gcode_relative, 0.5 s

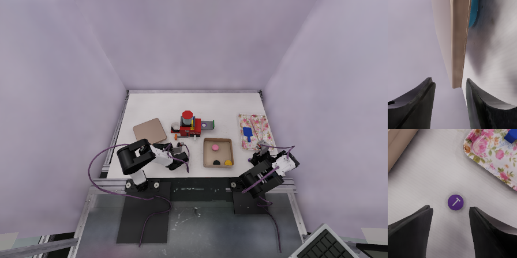R 147 -359 73, 64 41 -65, 52 -85 -2, 43. L 225 242 68, 84 48 -25, -22 -11 -97, 40. Camera -164 14 945, 51 -1 -86, 0 -100 1

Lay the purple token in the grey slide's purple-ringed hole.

T1 G91 G1 X8.5 Y-7.2 Z-17.3 A-1.7 B-1.0 C-0.6 S44.1
T2 G91 G1 X0.0 Y0.0 Z0.0 A0.0 B0.0 C0.0 S38.5
